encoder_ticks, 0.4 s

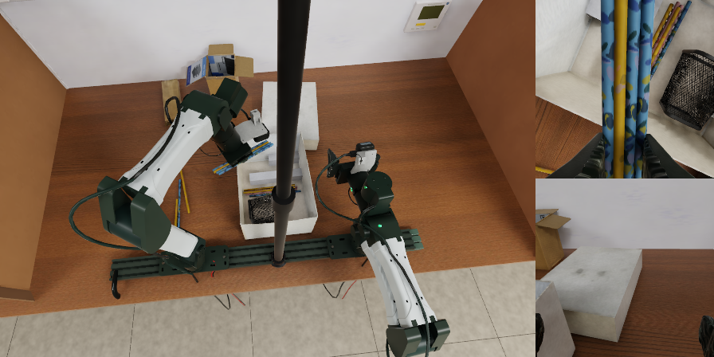R joints 6 0 0 -5 0 4, 240 -217 188, 99 12 -8, 12 -99 -5, 93. L joints -31 83 78 -73 8 33, 233 80 216, 11 -23 -97, -90 -44 0, 25. Camera -190 34 890, 46 -3 -89, -9 -100 -2
2121,2052,2047,1992,2043,2088,93,1693,2991,2936,1215,2142,2419,25

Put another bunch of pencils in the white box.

2121,2052,2047,1992,2043,2088,93,1576,3069,2964,1271,2194,2540,19
